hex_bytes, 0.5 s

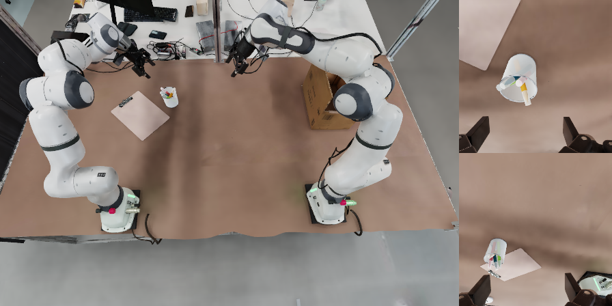R 9 843 822, -54 83 -16, 29 1 -96, 88. L -421 986 943, 51 86 -7, 13 0 99, 88. Camera 1211, 1 91 41, 100 -1 0

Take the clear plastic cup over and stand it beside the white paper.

800800800800800800000803800802800800800010
